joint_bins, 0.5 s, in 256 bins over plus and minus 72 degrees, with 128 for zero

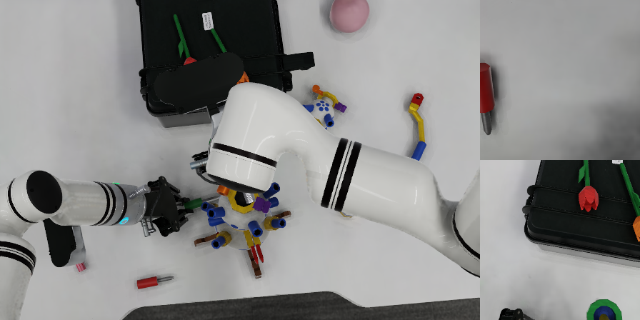R joints 80 115 -130 -56 53 76 53, 389 36 177, 25 7 -97, 28 -96 1, 9. L joints -35 -118 87 39 -52 -60 -92, 350 110 21, 12 -48 -87, 97 25 0, 14. Camera 160 27 977, 27 -1 -96, -5 -100 0

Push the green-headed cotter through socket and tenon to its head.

128 128 128 128 128 128 128 0 126 127 128 127 129 129 127 0
